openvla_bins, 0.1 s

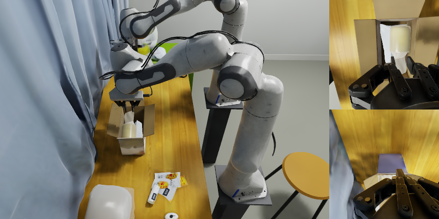R -181 -190 1307, 1 90 44, 100 -2 2, 1. L -172 -1 1140, 1 70 72, -100 2 -1, 30. Camera 1084, 0 -69 -72

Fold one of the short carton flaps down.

128 130 128 128 128 128 0 128 128 128 128 128 128 87
